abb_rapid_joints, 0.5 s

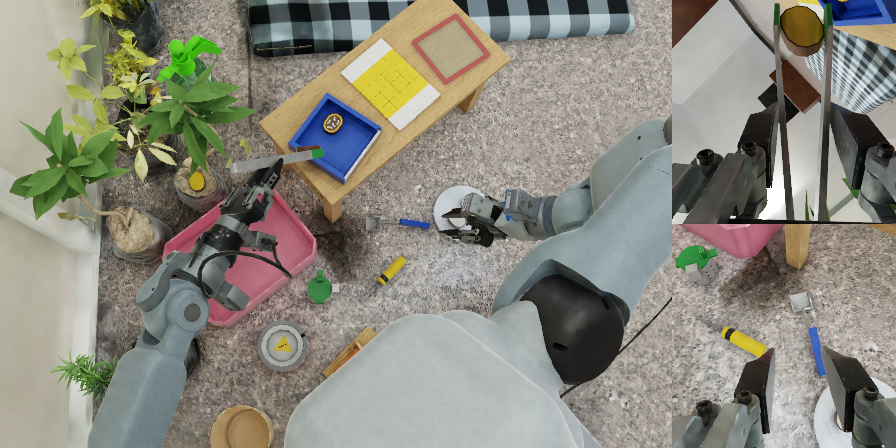R joints -107 -10 -11 112 55 30 12, 203 -353 190, 52 37 -77, 58 -82 -1, 32. L joints 30 -52 35 -102 89 -13 -2, 449 -146 386, 36 -91 -21, 56 39 -73, 31. Camera 96 18 1436, 19 -16 -97, -65 -76 0
T_ROB_R: MoveAbsJ [-106.8,-10.4,-11.0,111.5,55.2,29.8,12.5], vmax, fine, tool0;
T_ROB_R: g_MoveTo 31.7;
T_ROB_L: MoveAbsJ [29.6,-51.9,35.2,-102.3,89.1,-12.5,-1.7], vmax, fine, tool0;
T_ROB_L: g_MoveTo 31.2;

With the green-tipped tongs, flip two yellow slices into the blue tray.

T_ROB_R: g_MoveTo 32.4;
T_ROB_L: MoveAbsJ [27.6,-56.9,41.3,-95.9,108.5,-3.9,-10.2], vmax, fine, tool0;
T_ROB_L: g_MoveTo 20.0;
